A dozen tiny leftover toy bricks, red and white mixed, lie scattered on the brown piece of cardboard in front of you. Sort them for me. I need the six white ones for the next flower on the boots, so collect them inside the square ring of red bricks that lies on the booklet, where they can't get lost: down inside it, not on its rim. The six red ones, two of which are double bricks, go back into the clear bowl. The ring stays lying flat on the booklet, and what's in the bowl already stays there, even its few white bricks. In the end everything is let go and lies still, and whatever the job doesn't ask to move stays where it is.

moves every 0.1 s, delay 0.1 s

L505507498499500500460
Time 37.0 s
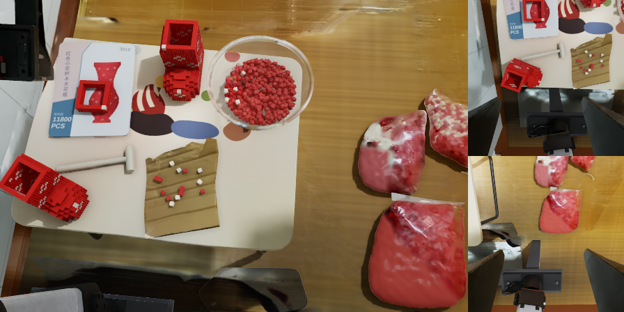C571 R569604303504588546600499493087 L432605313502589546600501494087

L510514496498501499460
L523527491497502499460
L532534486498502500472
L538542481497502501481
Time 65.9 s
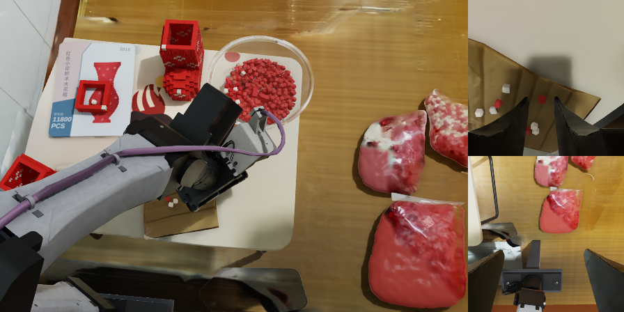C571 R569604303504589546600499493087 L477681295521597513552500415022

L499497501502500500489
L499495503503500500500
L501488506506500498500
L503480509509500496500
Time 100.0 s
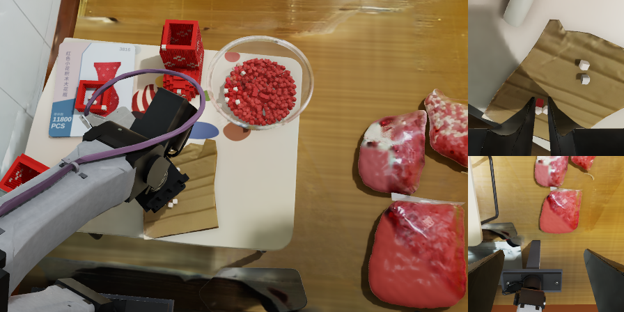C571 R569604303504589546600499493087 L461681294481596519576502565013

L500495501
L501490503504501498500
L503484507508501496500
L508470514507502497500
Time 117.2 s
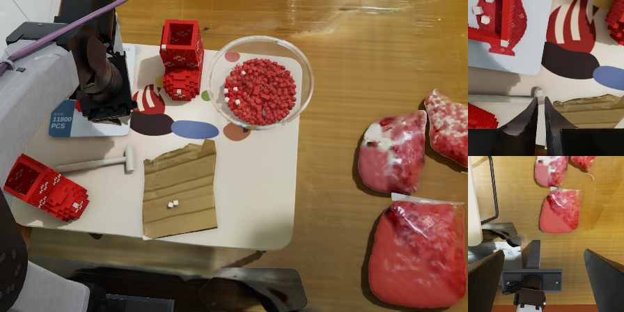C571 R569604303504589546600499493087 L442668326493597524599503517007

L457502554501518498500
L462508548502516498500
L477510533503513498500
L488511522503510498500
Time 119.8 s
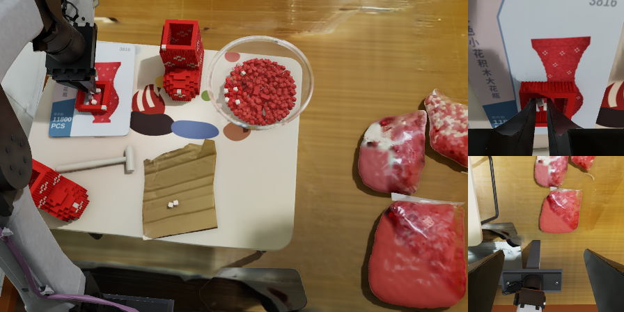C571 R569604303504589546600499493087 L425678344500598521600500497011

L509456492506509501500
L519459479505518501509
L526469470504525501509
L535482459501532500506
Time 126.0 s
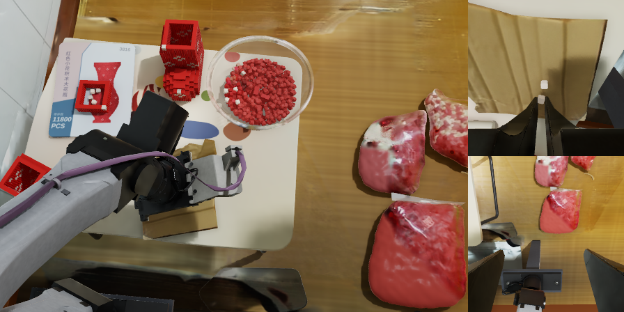C571 R569604303504589546600499493087 L462678291524597506519501402007

L470463567505490496500
L463475572503489496500
L461482569501490496500
L461487570501490496500
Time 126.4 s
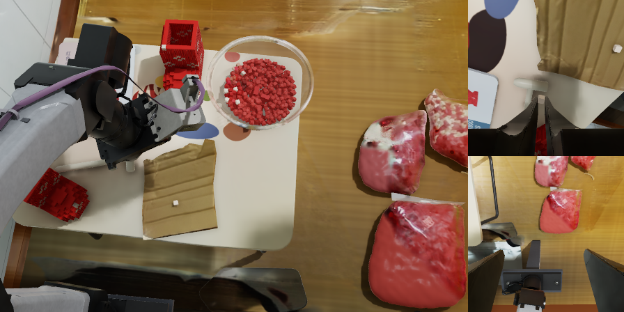C571 R569604303504589546600499493087 L449670311522597510537501407007

L460490571501490497500
L463498566502490497500
L467504561502491497500
L480509540502495497500
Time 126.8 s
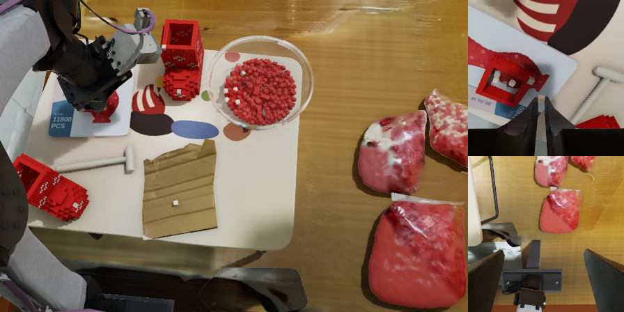C571 R569604303504589546600499493087 L433671333520597511551499414007

L491510525503498497500
L500503512503500497500
L503496511504501497500
L503492509503501497500
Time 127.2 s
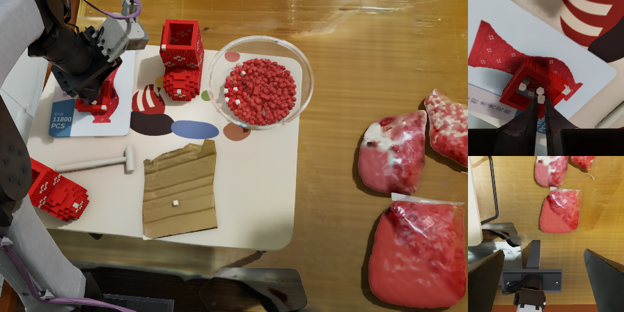C571 R569604303504589546600499493087 L429676338519598510555498416007

L504492509503501497500
L503492509503501497500
L503492509503501497500
L504493507503501497500
L504496504
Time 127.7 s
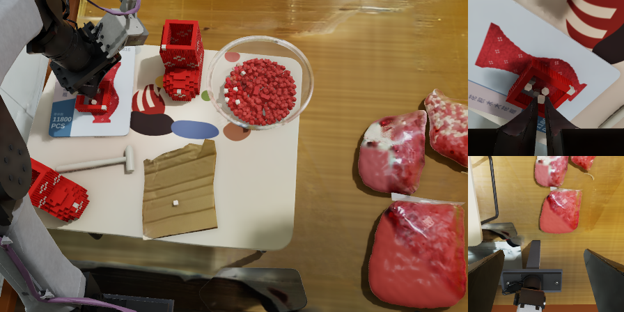C571 R569604303504589546600499493087 L429675340520597512555499416007

L503498501
L501498501
L500498501
L500498501
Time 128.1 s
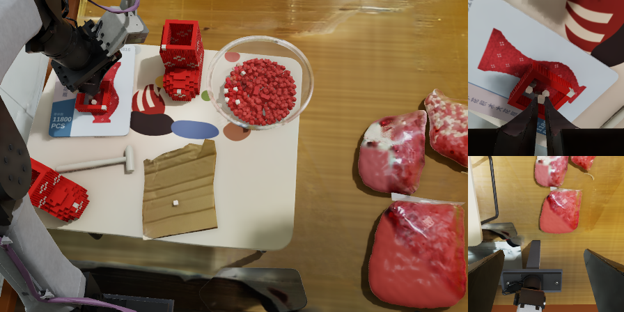C571 R569604303504589546600499493087 L429675341522597513554499416007

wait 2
L500504498499500501500
L500509497497500500500
L500511495496500500500
L500513495495500500500
L500511496497500500505
L500508498498500500505
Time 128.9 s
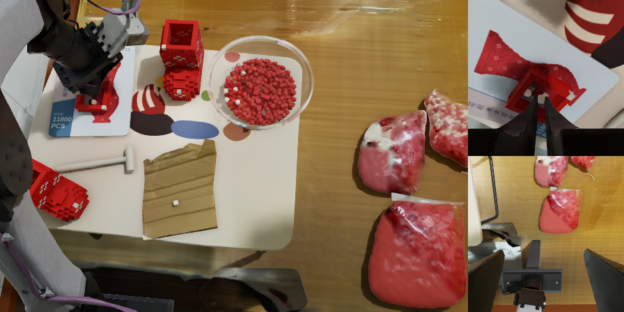C571 R569604303504589546600499493087 L429676340522597511554497416007

L500493501502500501500
L499480503505500501500
L505470496505501501500
L511460489506502501500
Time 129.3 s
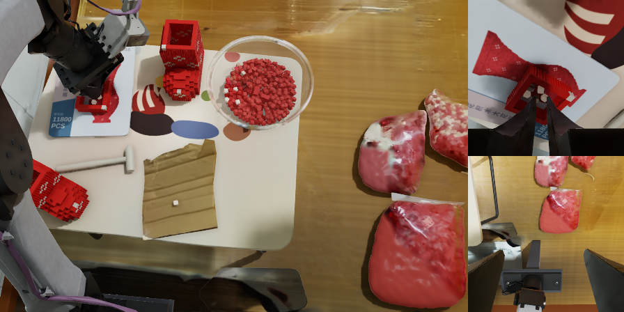C571 R569604303504589546600499493087 L429676340522597511554497416011

L526462470505505501517
L540474450503508501517
L552491434499510501509
L552501430497509501500
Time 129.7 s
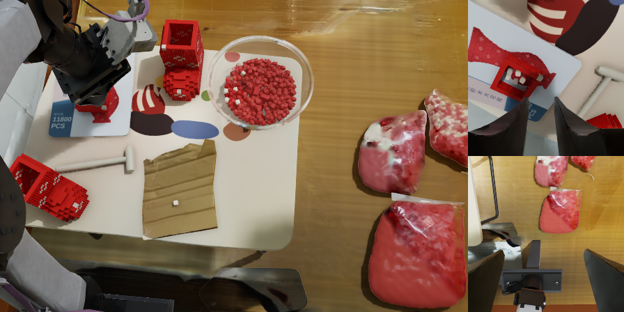C571 R569604303504589546600499493087 L437665330523596514548501412027

L549507431498507501500
L546511431498506501500
L540516428498505502500
L534521426498504502500
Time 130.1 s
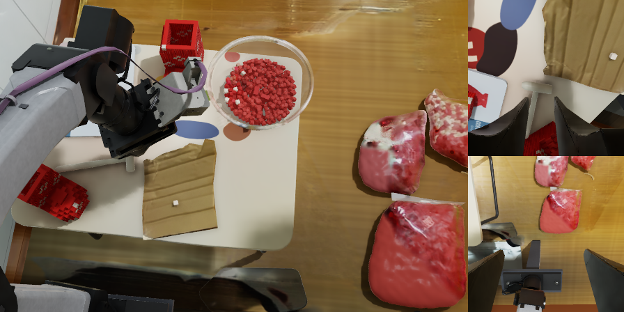C571 R569604303504589546600499493087 L456666309526596510535500406027

L524525439498502503500
L517527454498499503500
L507527474498496503500
L501526484498496504500
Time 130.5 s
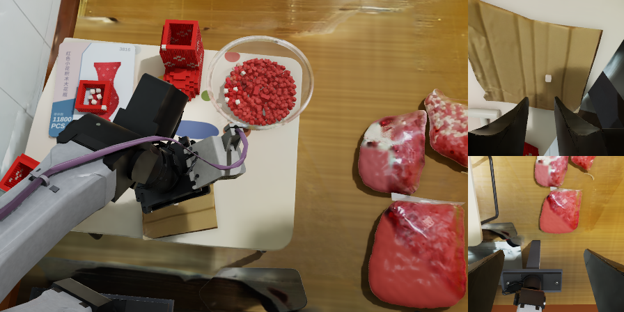C571 R569604303504589546600499493087 L466673292527596507527500404027

L498522493499496504500
L498521495498497504500
L496519494497498505500
L495516493497498504500
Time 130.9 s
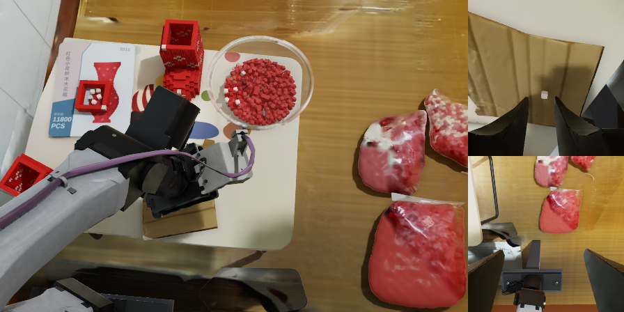C571 R569604303504589546600499493087 L468677292527596509529501404027

L495513492498499504500
L494510492498499504500
L494510491498499504500
L494510491498499504500
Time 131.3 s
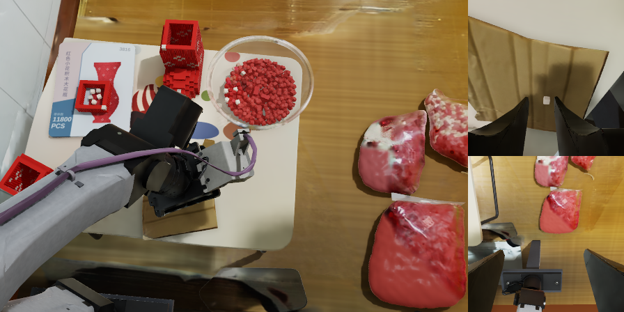C571 R569604303504589546600499493087 L469679293527596509529500404027

L494509491498499504500
L494509491498499504500
L494507492498499503500
L496504496
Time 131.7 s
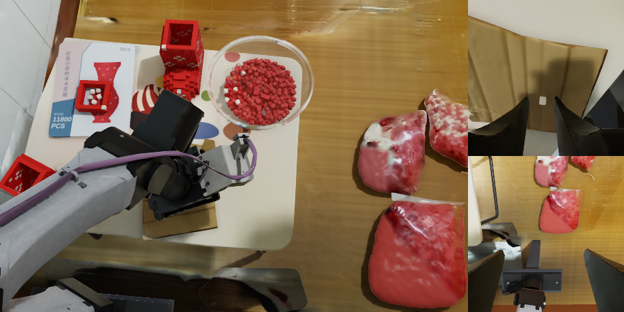C571 R569604303504589546600499493087 L468680291525597507529500404027

L498502498
hold
hold
L500500499500500501479
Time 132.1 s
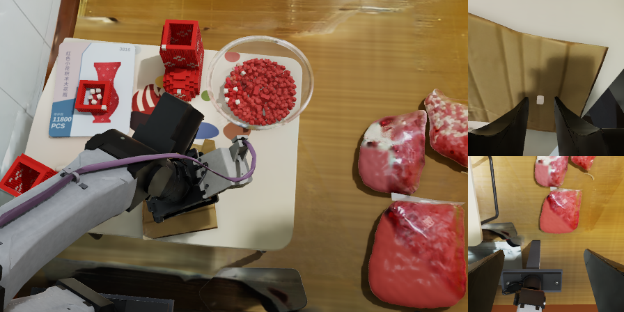C571 R569604303504589546600499493087 L467681291524597507530500405027

L500500499500500501479
L500498500501500500489
L500495504503500499500
L502489506506500497500
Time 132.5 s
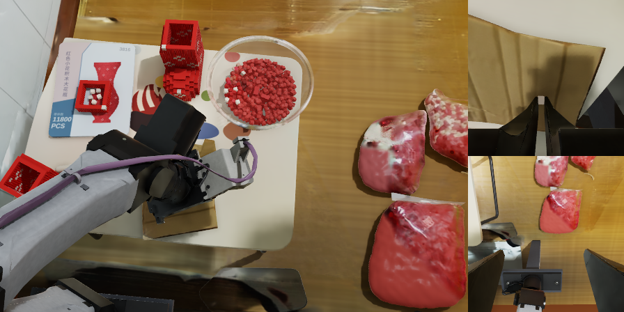C571 R569604303504589546600499493087 L467681290524597507530499405006

L503483509509500496500
L497473516507499496505
L490466522504498497500
L477464540503495498500
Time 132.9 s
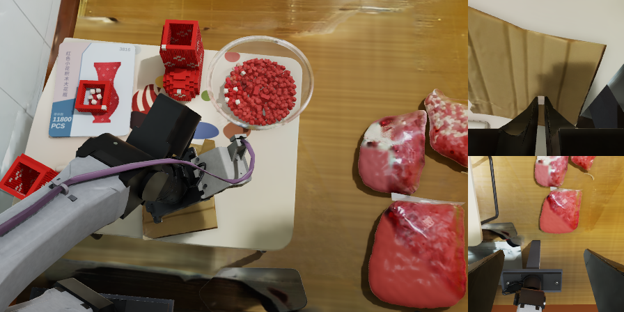C571 R569604303504589546600499493087 L466678291524597510532502405006

L471463560505495496500
L464472566504495496500
L461480564502497497500
L460485563501498497500
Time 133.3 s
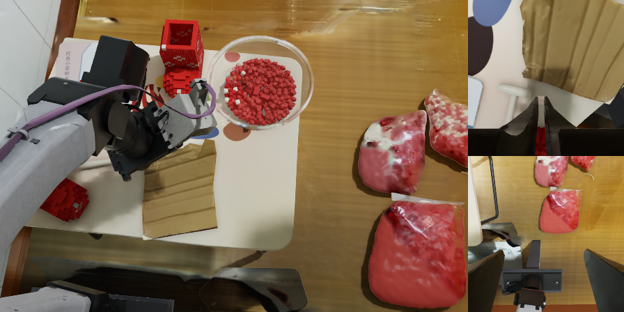C571 R569604303504589546600499493087 L453670307522597512544502410006

L459487564502498497500
L458492565502497497500
L457495564502496498500
L462502558503496498500
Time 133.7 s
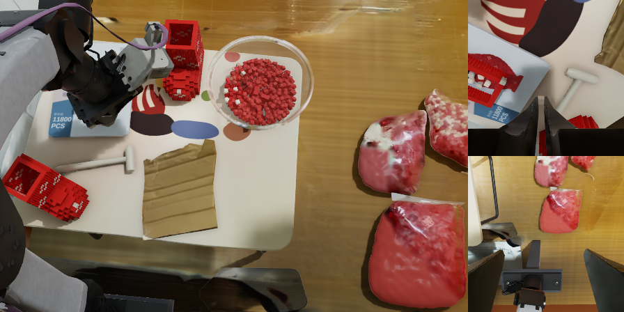C571 R569604303504589546600499493087 L438669326520597511552499414006

L467507551503497498500
L479509533503499498500
L489509521503500498500
L496502512503501498500
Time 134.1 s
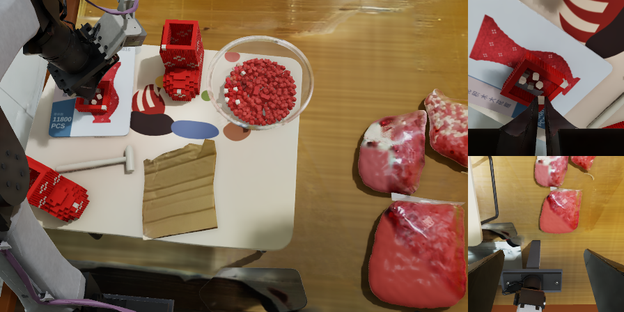C571 R569604303504589546600499493087 L428674338519598510556498417006

L497497511503501498500
L498495510503501498500
L498494510503501498500
L498494510503501498500
L498494511504501498500
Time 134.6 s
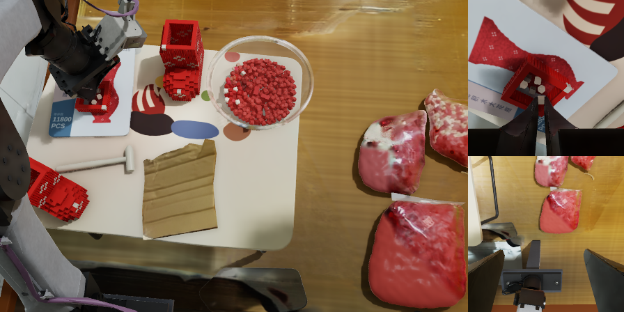C571 R569604303504589546600499493087 L428676339519598510556498417006

L498495508503501498500
L499497505
L501498503
hold
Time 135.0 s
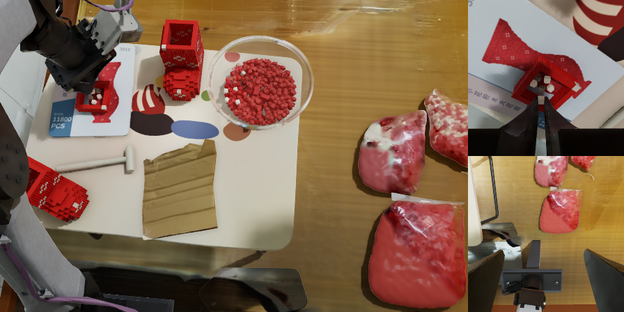C571 R569604303504589546600499493087 L427674341521597513555499417006

hold
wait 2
L500505498498500500500
L500510497497500500500
L500512497496500500500
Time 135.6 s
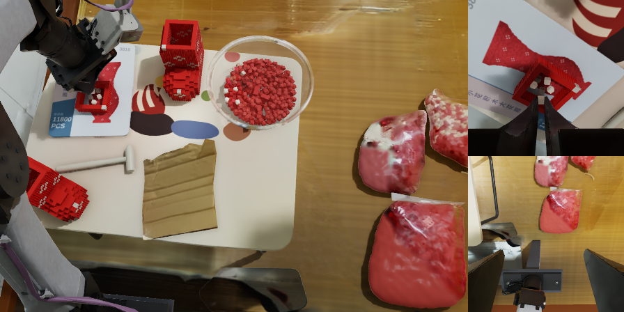C571 R569604303504589546600499493087 L427675341522597512555498417006

L500511496496500500500
L500506498498500500514
L500502500500500500506
L499487503504500501500
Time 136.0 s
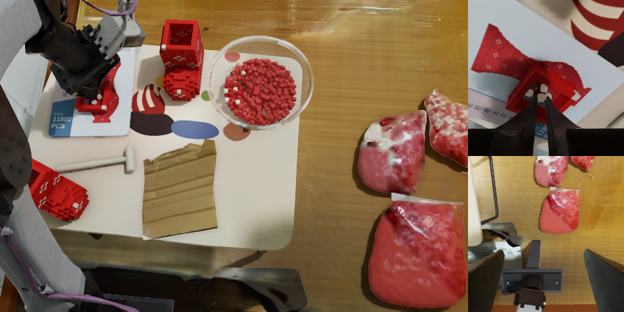C571 R569604303504589546600499493087 L428678340522597509555495417013

L499474506507500501500
L499463505507500501500
L499452506507500501500
L499438503507500501540
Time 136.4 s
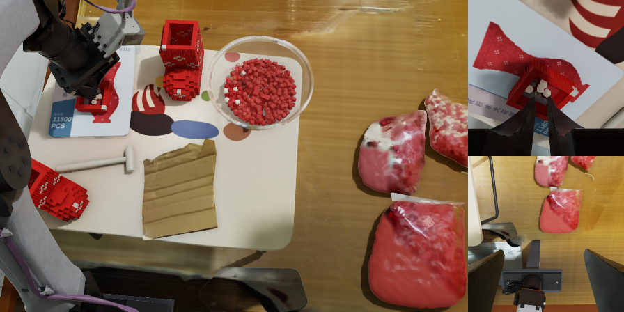C571 R569604303504589546600499493087 L428675340522597509555495417013

L500432499506500501540
L501436493505500501531
L501443489506500501509
L501458488505500501505
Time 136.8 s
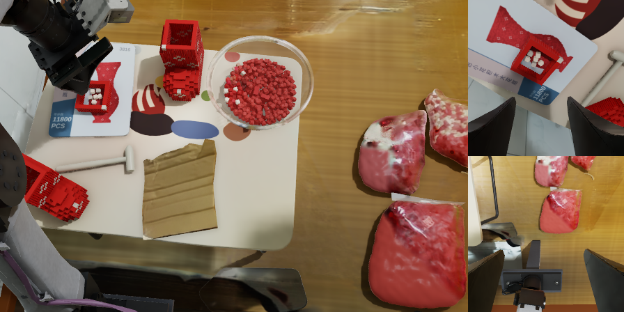C571 R569604303504589546600499493087 L428658338522597509555495417057

L501468489505500501500
L501478495505500501500
L500483497504500501500
L500486498504500501500
